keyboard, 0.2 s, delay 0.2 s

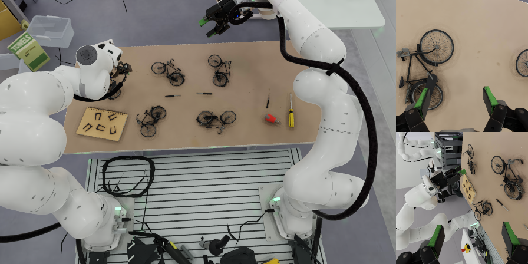R 20 784 829, -84 43 -33, 38 90 21, 81. L -369 934 710, -1 89 45, 96 -12 25, 75. Camera 1028, 0 91 41, 100 0 0

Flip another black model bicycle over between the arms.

L> d58 f3 w8 k8 q13 l3 z6
